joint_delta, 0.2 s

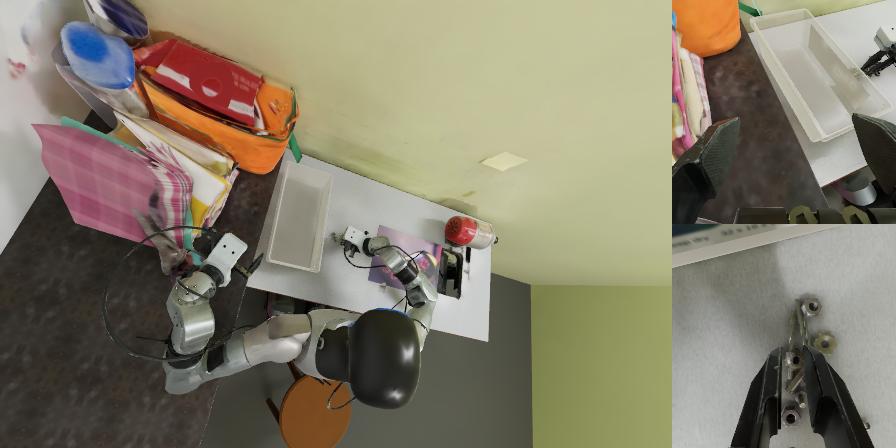R joints -61 -40 60 -1 35 50 37, 287 -24 34, 8 49 -87, 98 -18 -1, 13. L joints 49 64 103 -34 -71 76 -54, 160 280 245, 73 -32 -60, -37 -93 4, 82. Camera 84 237 864, 29 -24 -93, 22 -92 31

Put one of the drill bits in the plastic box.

R510530513538485480491497
